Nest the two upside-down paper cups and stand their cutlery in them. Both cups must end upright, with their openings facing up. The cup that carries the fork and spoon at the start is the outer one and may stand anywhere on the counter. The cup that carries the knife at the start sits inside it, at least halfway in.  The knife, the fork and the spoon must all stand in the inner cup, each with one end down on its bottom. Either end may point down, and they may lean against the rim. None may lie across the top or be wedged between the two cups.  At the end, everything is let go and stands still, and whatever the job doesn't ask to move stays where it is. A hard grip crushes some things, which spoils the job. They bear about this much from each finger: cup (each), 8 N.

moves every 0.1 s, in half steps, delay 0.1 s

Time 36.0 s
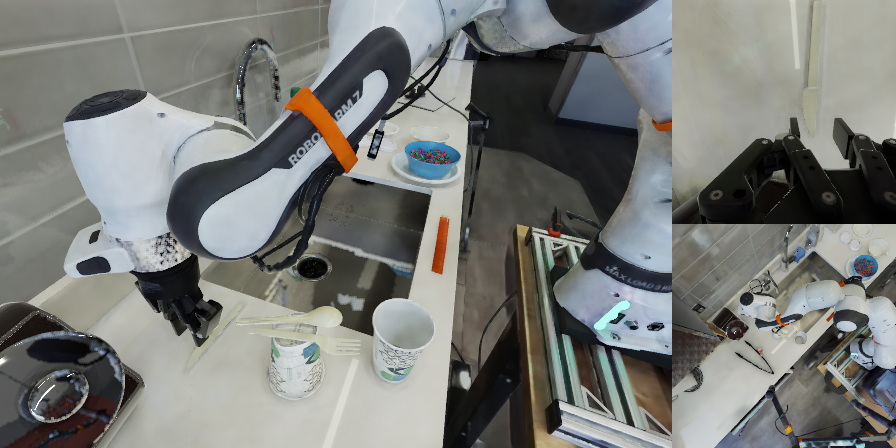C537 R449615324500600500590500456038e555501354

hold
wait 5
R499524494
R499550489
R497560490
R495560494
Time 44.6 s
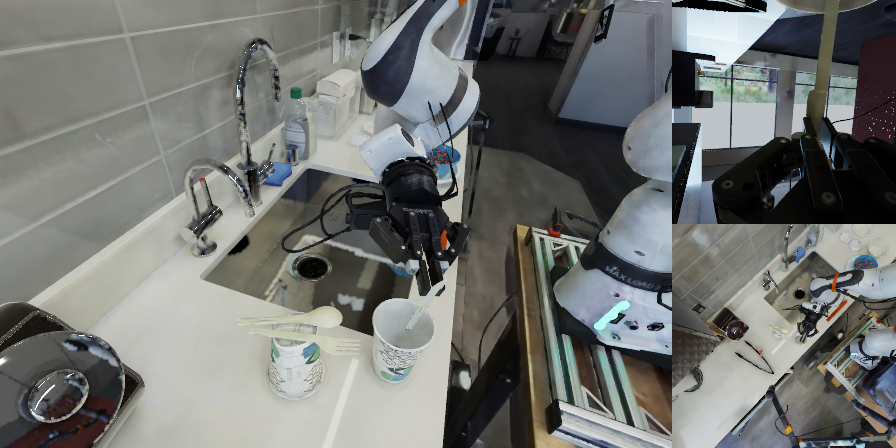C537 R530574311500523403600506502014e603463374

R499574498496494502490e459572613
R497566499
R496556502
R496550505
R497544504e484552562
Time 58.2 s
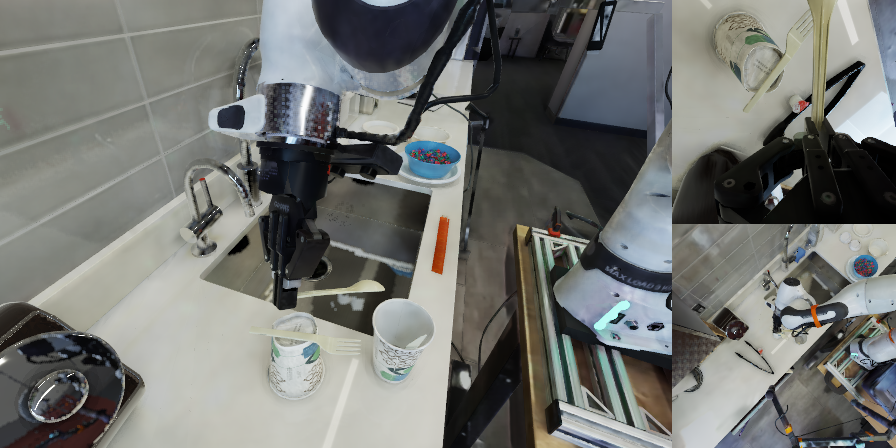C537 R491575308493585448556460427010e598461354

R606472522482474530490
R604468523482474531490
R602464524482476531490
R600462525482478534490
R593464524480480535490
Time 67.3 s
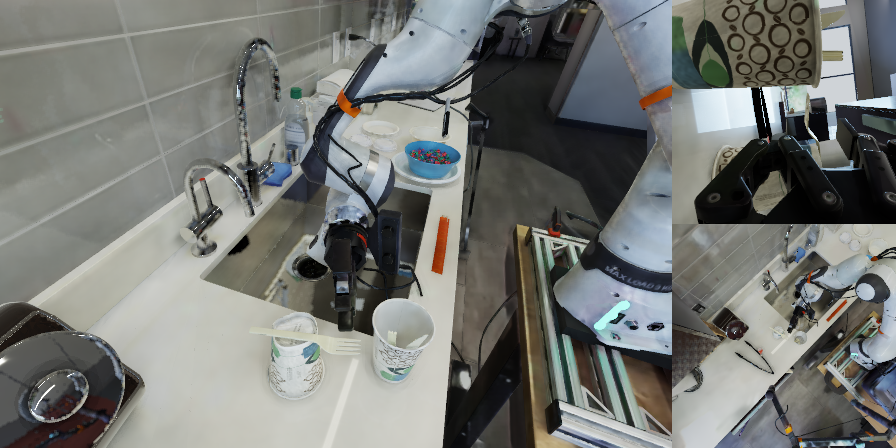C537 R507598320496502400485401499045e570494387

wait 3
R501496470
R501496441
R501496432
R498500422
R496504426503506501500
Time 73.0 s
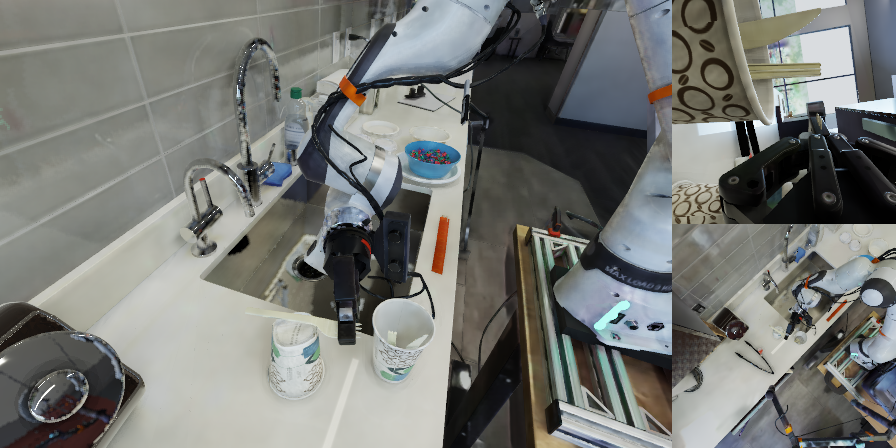C537 R507589307497501400479402500002e573485380

R521412541497504450499
R537406542498504447499
R551406539499504445499
R558420531500504444499
R557432524499504442499
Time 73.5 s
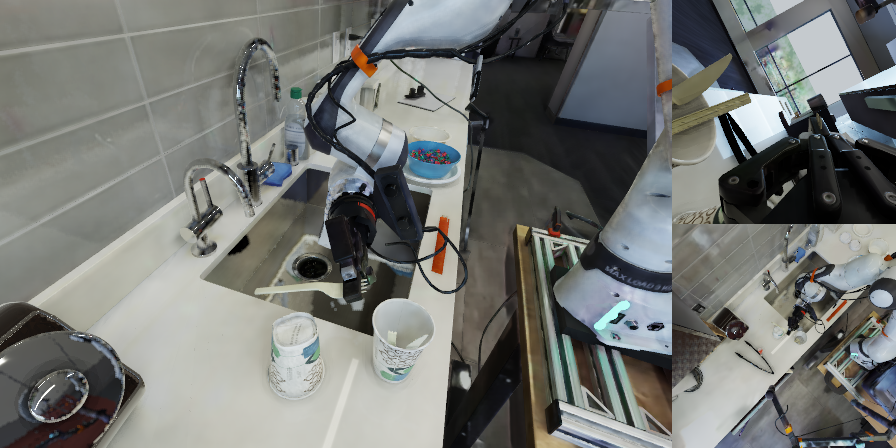C537 R510574314497497400448415505002e579478379

R551444516499504442499
R545452513498506443499
R537458510498506443499
R531462509498506443499
R524464508495506442499
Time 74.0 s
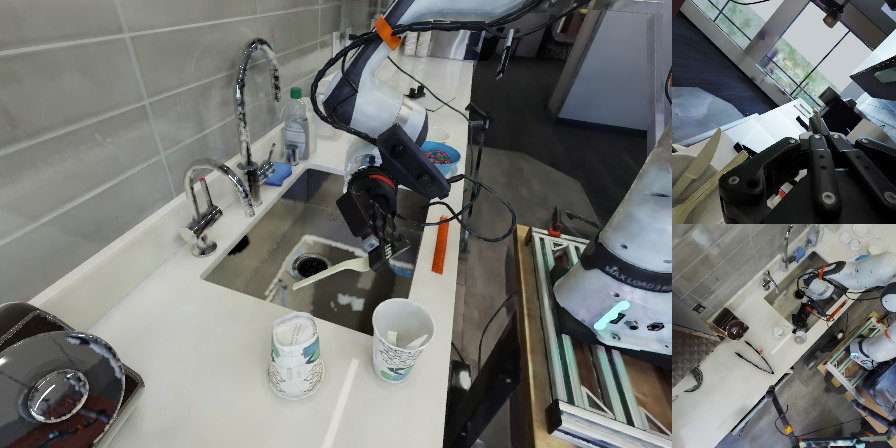C537 R516566317497496400421439505002e586471375

R519466506495508442499
R516470505495508442499
R513472504495508442499
R511476503493508443499
R509478504493508443499
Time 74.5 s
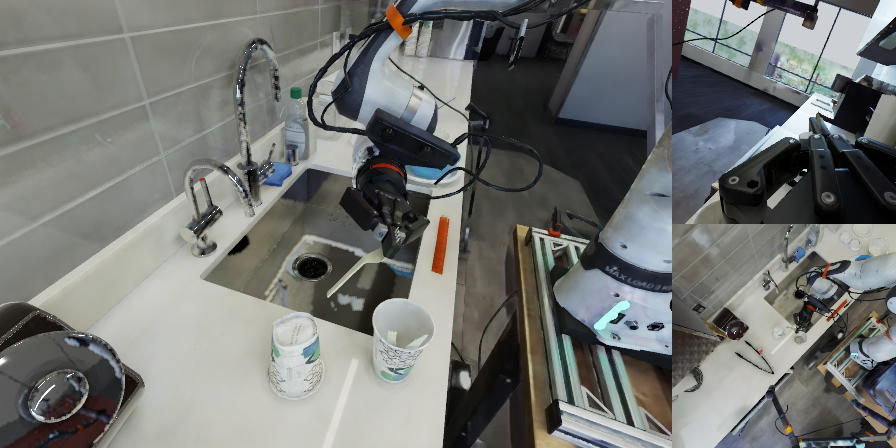C537 R519562318496494400404472505002e589469374

R506482504493508443499
R505484504492508441499
R504486503492508441499
R504490503492508441499
R504494503491508444499
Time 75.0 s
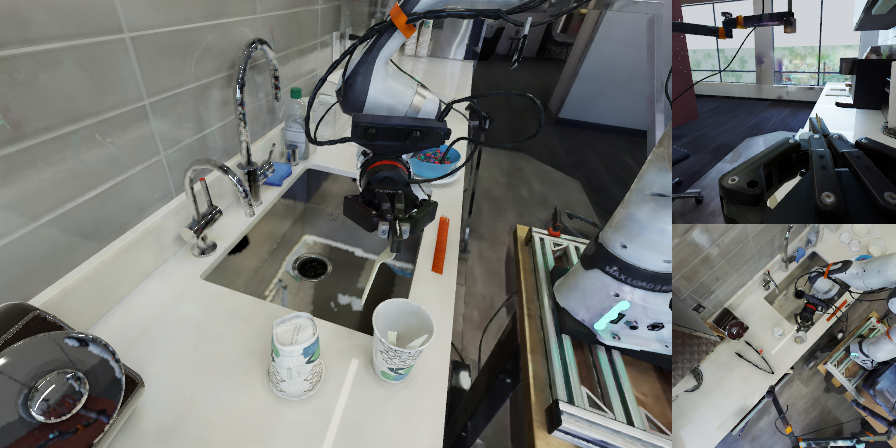C537 R519561318495491400400508504002e590468374

R501498502491508444499
R499524503492508450499
R496550502492508459499
R494578501494508471499
R493598499496508484499
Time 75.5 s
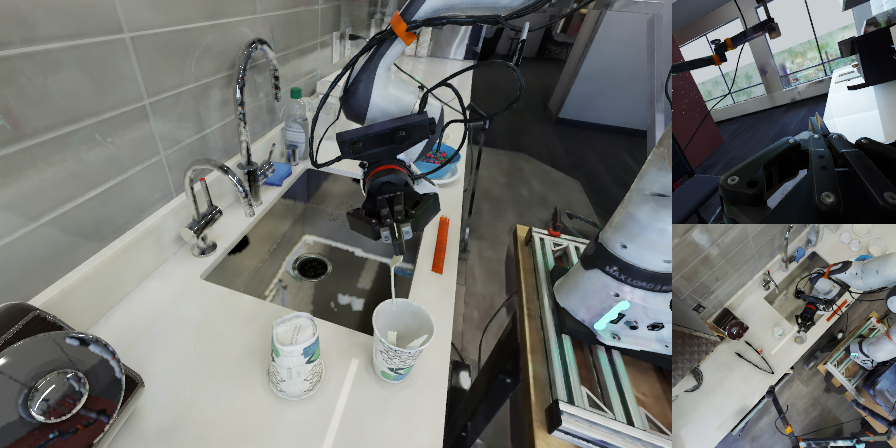C537 R520564319492490401407536504002e588471376

R492602497497506490499
R490592498e444556531
R490580498e451550523
R492570497
R494558496505502504499
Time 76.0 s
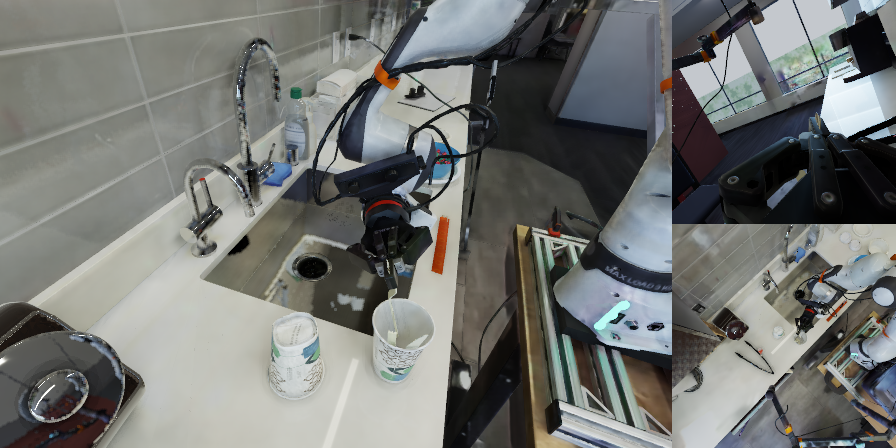C537 R520579319489487401409542504002e580479381

R495548498507502505499
R496540500507502505499
R498536501507502505499
R497534499505502506499
R497534499505502504499
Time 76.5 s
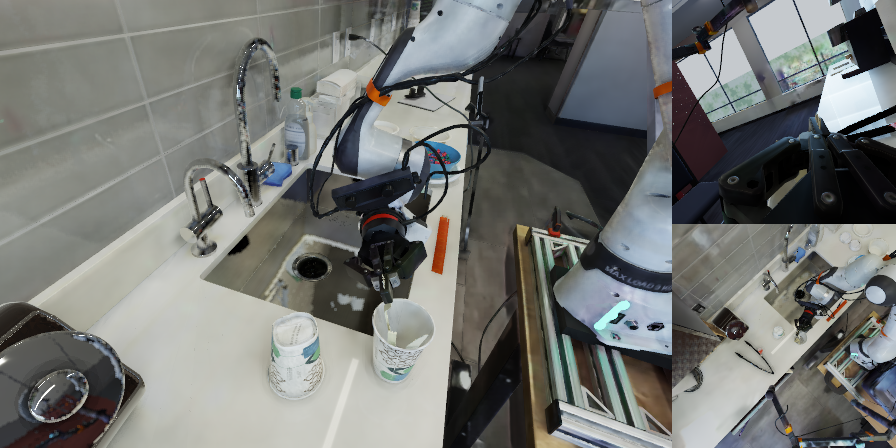C537 R520584319490487401409542504002e576483383

R499532498505502504499
R499528498505502504525
R501522497505502504525
R501518497505502504522
R501514497507502505512
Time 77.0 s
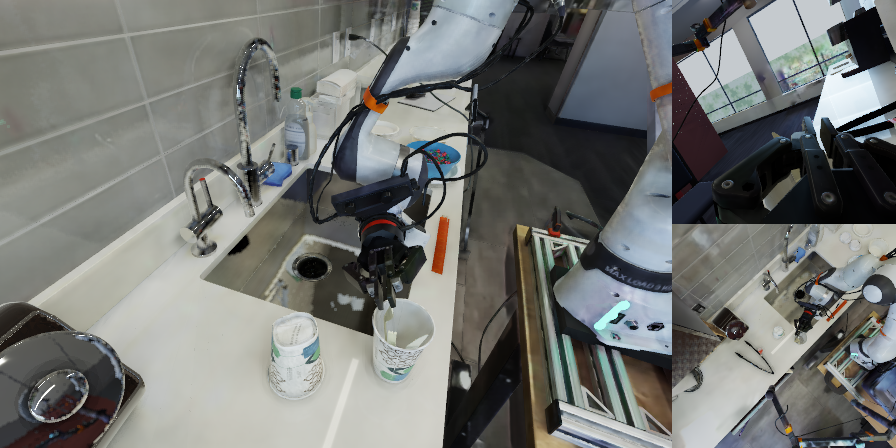C537 R520587319490487401409542504024e575485384

R499514498507502505500
R499514498507502505500
R501510497505502504500
R501504497
hold
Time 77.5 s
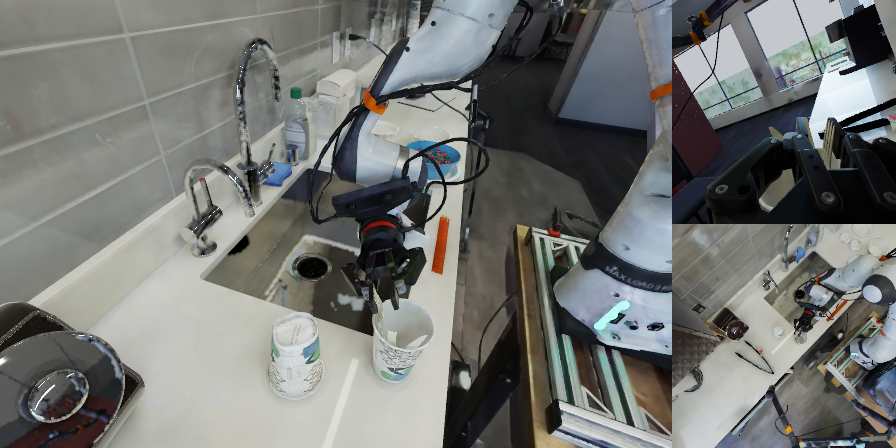C537 R519588319489489401408540505026e575485384

hold
hold
hold
hold
hold
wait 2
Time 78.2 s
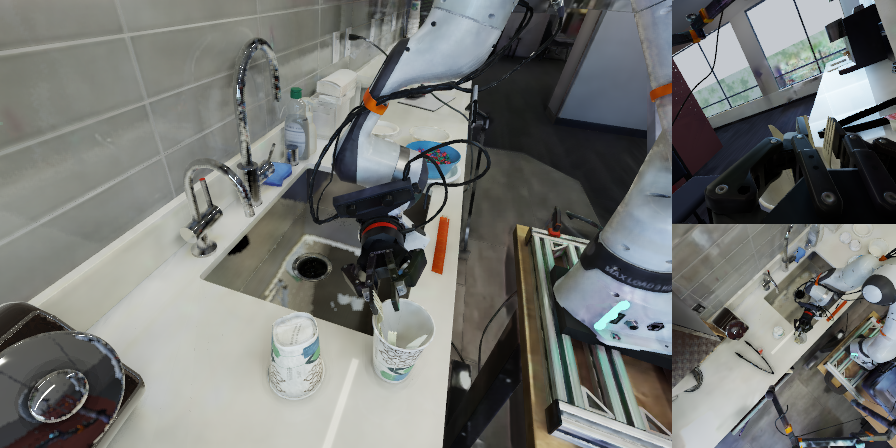C537 R520589319489489401408540506026e575485384

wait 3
R499496532
R498494562
R499494572
R481502582504502507540
R463508582507504514540
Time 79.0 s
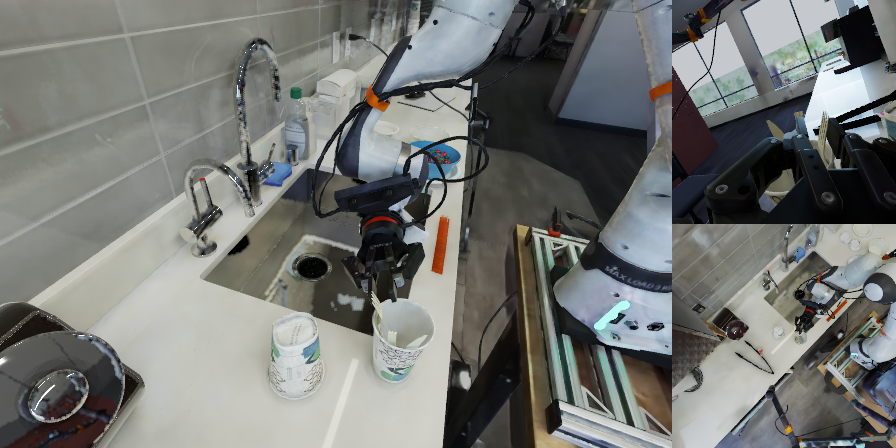C537 R519589326486491401408539509028e576485386

R466508560505500513540
R452522534506500517540
R443540511508502520540
R432552499510502524531
R423564490511506526521
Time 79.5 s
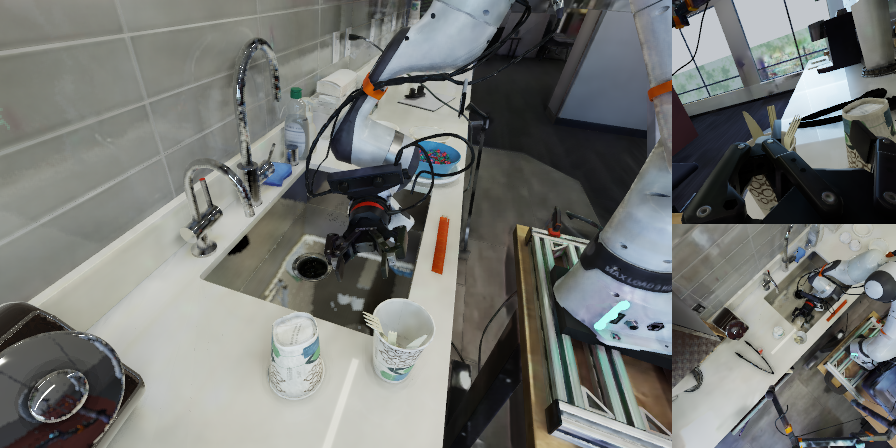C537 R511592334483497401405527515077e576487388

R421564486511506526512
R427560488510506524500
R440550493507506519500
R449544492506506515500
R456538493505506513500
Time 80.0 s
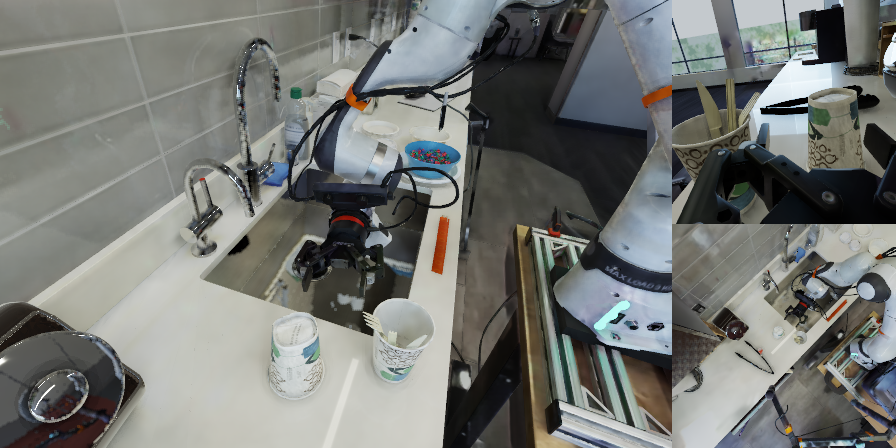C537 R501600331480502402403512521089e571492388

R461534491505504513500
R466530490504504512500
R468528490503504510500
R470526490503504510500
R470526490502502508500
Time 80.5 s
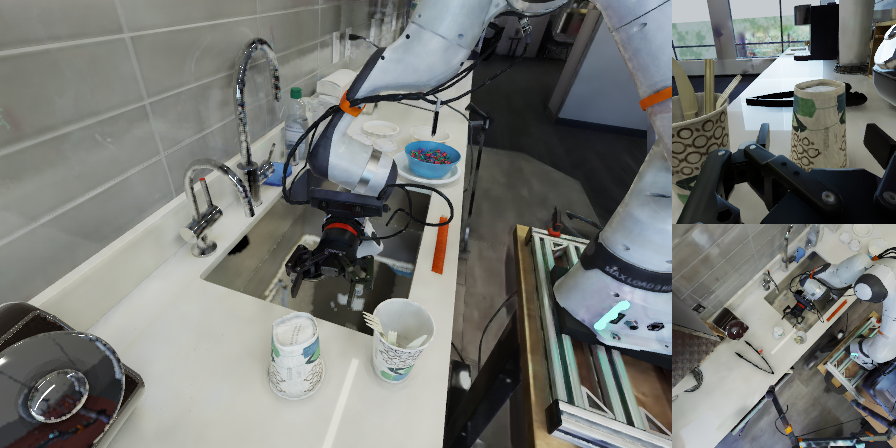C537 R497604330477505403403504523089e569495387

R470526490502502508500
R474524493501502506500
R478520493
R482516496
R483514497
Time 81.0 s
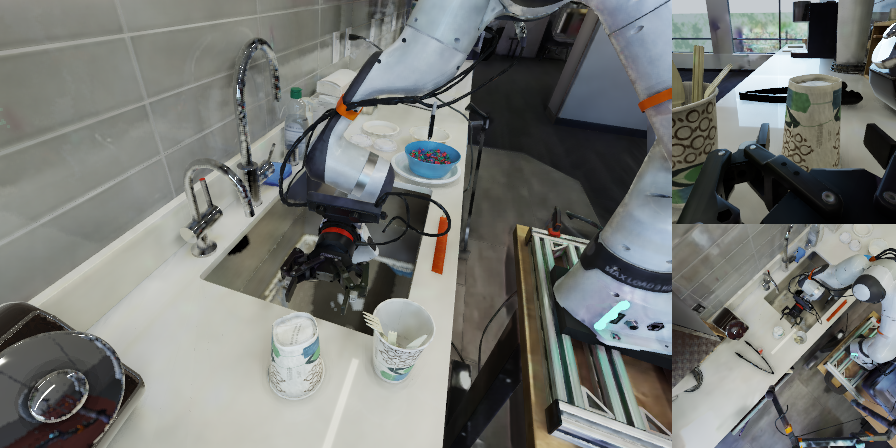C537 R495605329476506403403500524089e568496387

R484514499
R486514498
R487512497
R492510497
R496506500
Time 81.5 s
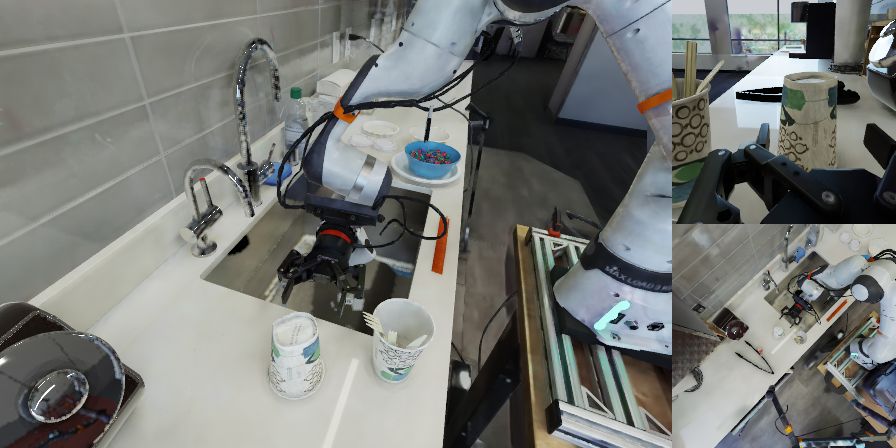C537 R493607329476505403403500525089e567498387

hold
hold
R504496503
R504496503
R504496500
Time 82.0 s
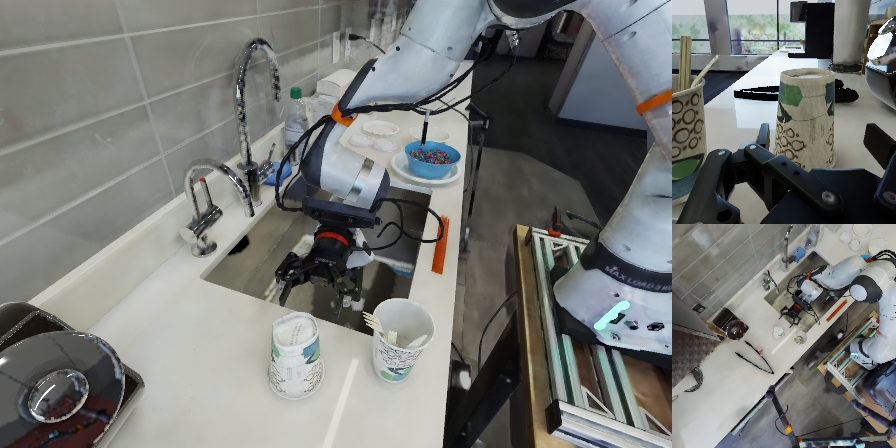C537 R493608329475505403403500525089e567499387

R504494500
R504494498
R504494498
R504494498
R504494500
R503494501
R503494501
R503496501
R504498498
R504500498
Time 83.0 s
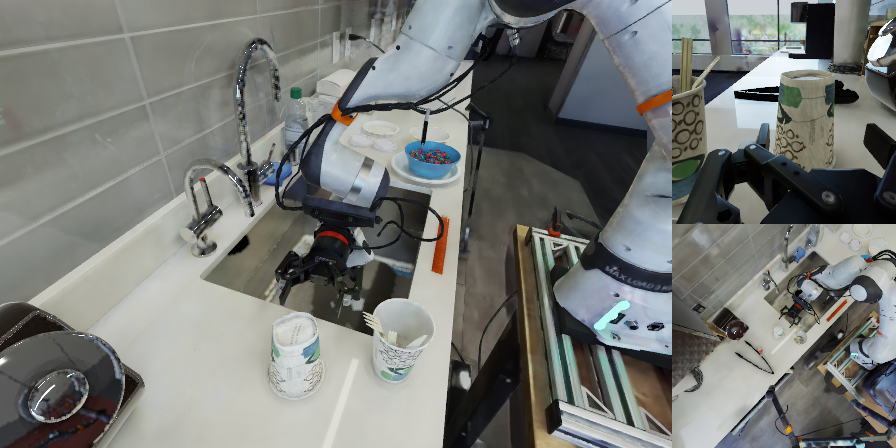C537 R493607329476505403403500524089e567498387

R504500498
hold
hold
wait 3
R490502476
R481502449
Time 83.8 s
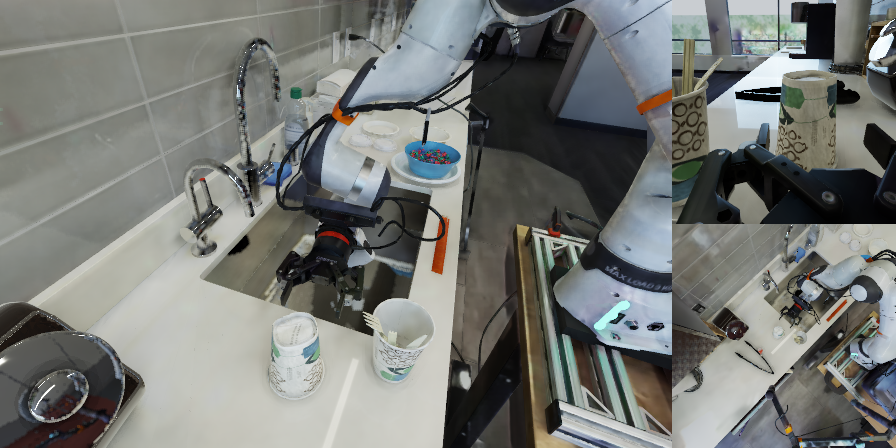C537 R493607329475505403403500525089e566498386

R478502422
R477506402
R482510417
R482510430
R481510445
